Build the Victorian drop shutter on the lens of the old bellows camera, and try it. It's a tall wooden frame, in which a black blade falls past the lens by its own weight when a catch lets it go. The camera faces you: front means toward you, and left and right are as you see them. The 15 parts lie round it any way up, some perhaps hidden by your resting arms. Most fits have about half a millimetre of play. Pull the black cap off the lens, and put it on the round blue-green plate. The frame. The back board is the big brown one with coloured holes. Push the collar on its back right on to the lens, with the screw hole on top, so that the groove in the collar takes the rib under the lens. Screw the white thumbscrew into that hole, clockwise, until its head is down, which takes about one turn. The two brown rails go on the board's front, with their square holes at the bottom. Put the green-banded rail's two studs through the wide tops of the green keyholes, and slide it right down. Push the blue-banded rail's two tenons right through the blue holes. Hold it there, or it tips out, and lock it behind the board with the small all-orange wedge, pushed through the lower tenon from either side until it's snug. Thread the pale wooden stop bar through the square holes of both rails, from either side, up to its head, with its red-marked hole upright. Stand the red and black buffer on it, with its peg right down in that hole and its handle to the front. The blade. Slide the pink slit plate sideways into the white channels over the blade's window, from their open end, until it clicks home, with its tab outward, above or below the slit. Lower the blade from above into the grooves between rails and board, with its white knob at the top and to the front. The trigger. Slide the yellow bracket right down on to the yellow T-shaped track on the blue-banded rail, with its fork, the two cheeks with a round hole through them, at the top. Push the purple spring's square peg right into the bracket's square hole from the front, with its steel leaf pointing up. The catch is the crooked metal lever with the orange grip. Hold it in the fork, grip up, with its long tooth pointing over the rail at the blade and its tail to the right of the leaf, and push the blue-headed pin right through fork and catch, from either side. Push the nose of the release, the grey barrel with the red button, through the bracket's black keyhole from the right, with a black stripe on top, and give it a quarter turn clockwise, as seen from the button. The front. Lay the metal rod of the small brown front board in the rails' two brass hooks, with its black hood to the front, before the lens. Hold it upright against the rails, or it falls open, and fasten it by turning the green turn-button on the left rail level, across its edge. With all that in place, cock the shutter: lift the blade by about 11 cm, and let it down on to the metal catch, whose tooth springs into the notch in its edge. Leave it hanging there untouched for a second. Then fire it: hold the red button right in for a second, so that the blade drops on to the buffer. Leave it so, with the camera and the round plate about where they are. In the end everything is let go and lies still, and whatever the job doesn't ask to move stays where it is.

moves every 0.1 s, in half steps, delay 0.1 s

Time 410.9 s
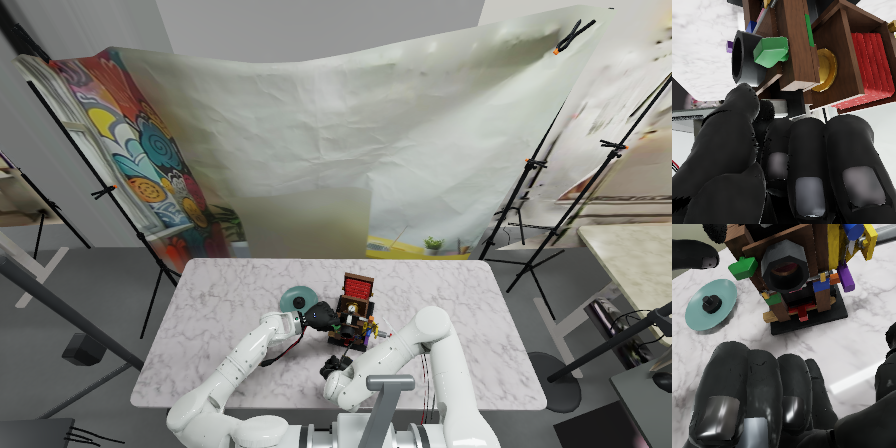C547 R514782346569554549570432478066e574709344 L503769373551583478573471562007e406740296

R517496472477528507494e505458502 L514478499528522513505
R517492476479526506494 L513476499530520512500
R520496479478526509500 L514478499531520514505
R522498479476528509500e532478498 L516478498529522514500e499478526
R524500480475528508495e532472498 L519478495528522513505e497474527
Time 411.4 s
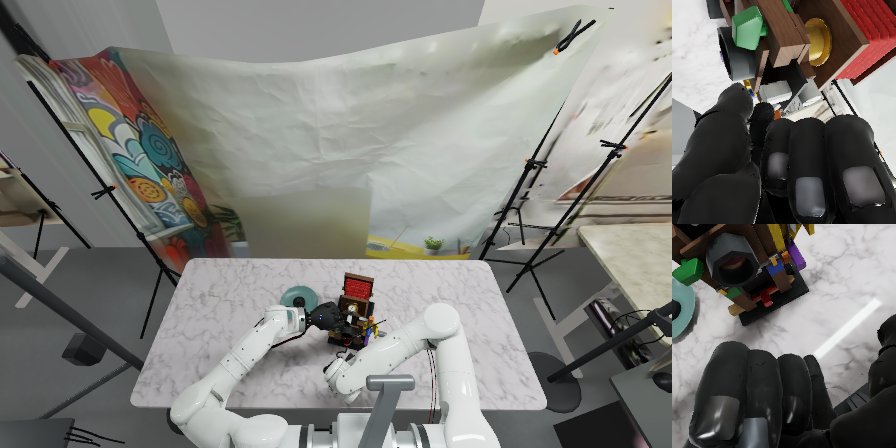C547 R519782338573566516568431477060e579705344 L506765373536593494587469539013e407738301

R527496487479528506495 L516482496529522514500
R528498489483532507500 L516482496529522514506
R524500491485534506500 L518480497528522513505
R527502487484534504495 L518480495528522513505
R529502491485534506494e538490492 L518482495529522514500e497468525
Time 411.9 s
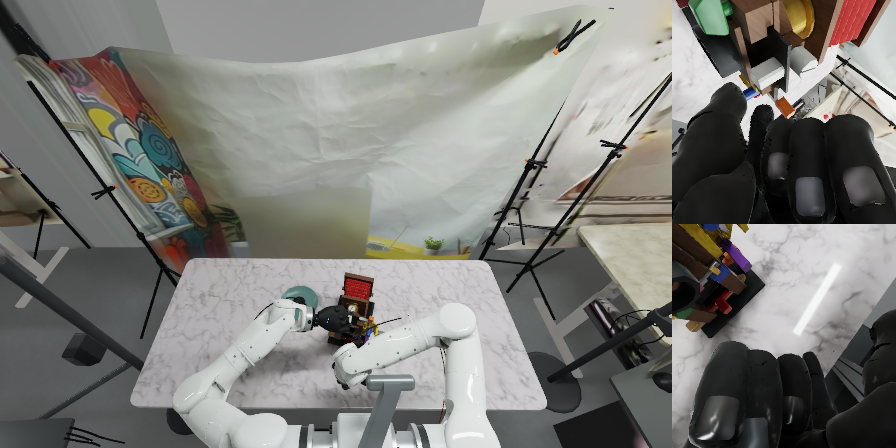C547 R526782334570570484564429470052e589703343 L509763372523596513596475514021e408734306

R529502493485534506495e541488489 L518482495529522514505e497462525
R533502496486534503500 L514486497529522514500
R532504494484534504500 L514488497529520514500
R530504495484534504500 L516488498528520513500
R532504498485534506495 L514494497528522513500
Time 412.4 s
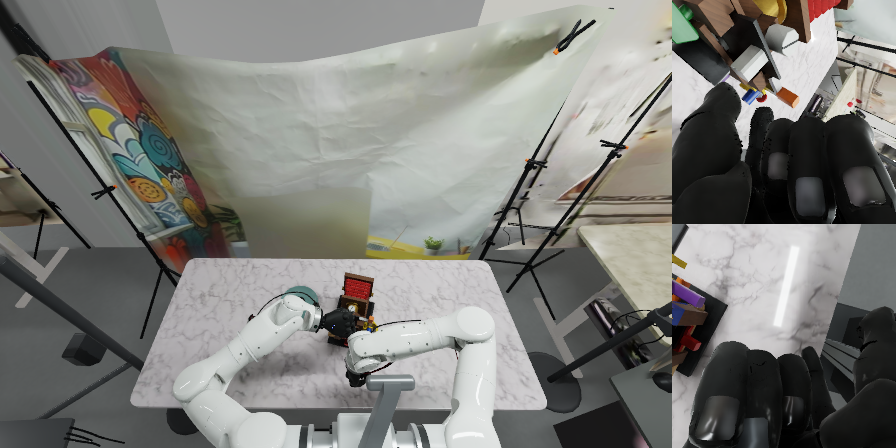C547 R534783331558567454556426462046e601703339 L512761372514593535599489491025e408728311

R533504498485536506495 L510500498529522514500e498470518
R535504497484536504500 L506514500523518510500e499474513
R533504498484534504500 L503526503518514508500
R534504500485534506495 L501520502508508505500
R535504501485536506495
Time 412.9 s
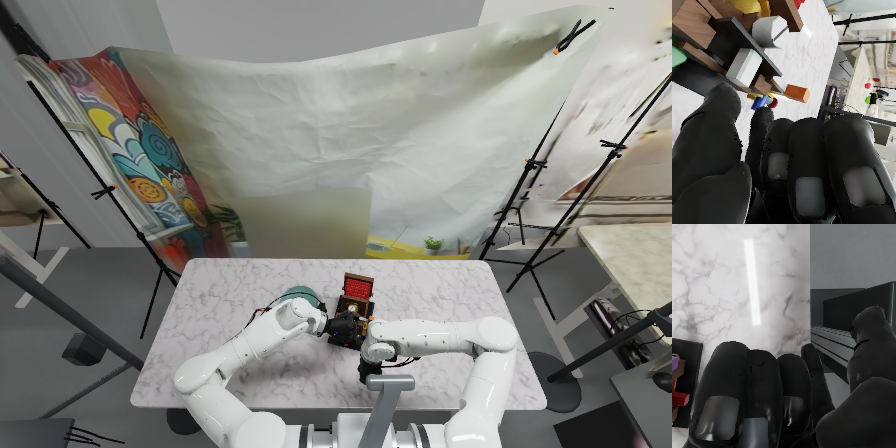C547 R543783330537561430547423458038e613705332 L513766372511586549597501476025e408725314

R535506501484536504500 L503492501
R534506504484534504500 L502494499
R532506505484534504494 L502494499
R533506507486536503494 L502496499
R531506509486538503500 L502496499
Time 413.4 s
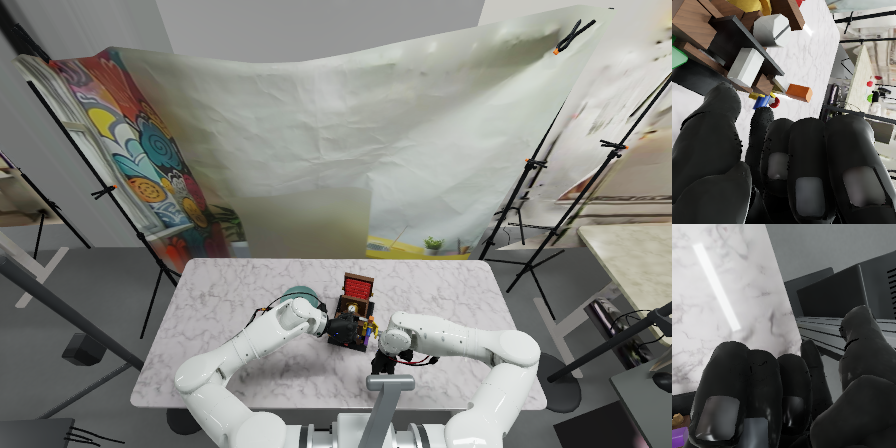C547 R551784330511550414536418457029e624707323 L513766372512586550597501476025e409725314

R530506510488536502500 L502496499
R530506512488536502495 L502496499
R528506511489536504495
R527508513488538502500
R527508513488538502500
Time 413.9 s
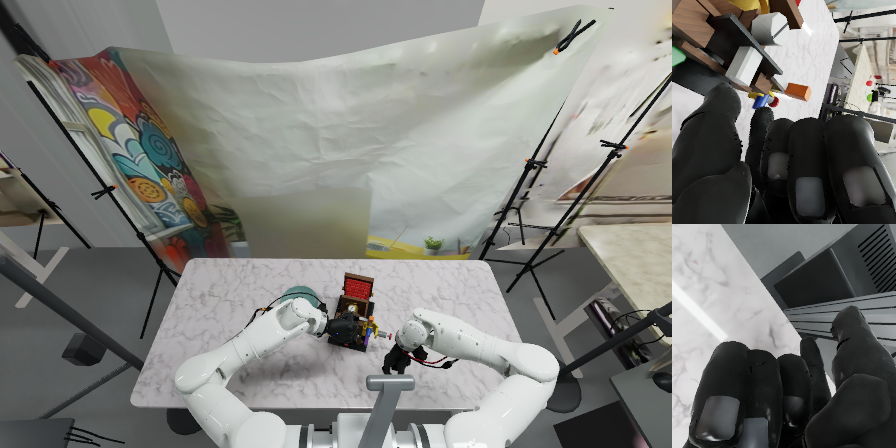C547 R558786331481539410525413457024e631708314 L513765372512586550597501476025e409725314

R526508518488536502495
R524508518488536502494
R523508521488538502495
R523508521488538502500
R522510524488536502500
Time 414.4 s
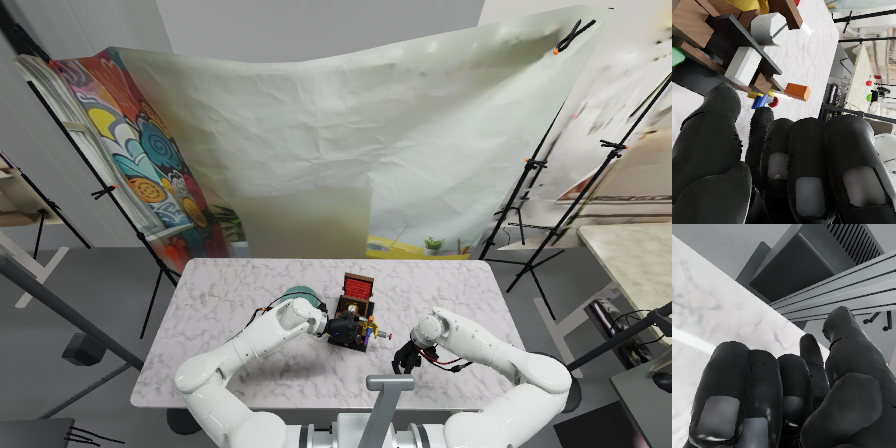C547 R564787335451527417514409461015e635709307 L513765372512586550597501476025e409725314

R522510524488536502500
R521510526488538502496
R519510527487538501500
R517510528487536501500
R516510530488536502500
